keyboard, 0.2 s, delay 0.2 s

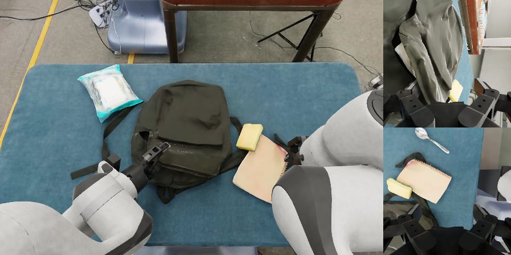R 227 559 106, 1 100 -3, 3 -3 -100, 85. L -95 719 213, 56 47 68, 30 -88 36, 85. Camera 851, -1 92 39, 100 1 0

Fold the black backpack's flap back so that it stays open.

R> d15 f16 q5 x8 L> d4 r14 w24
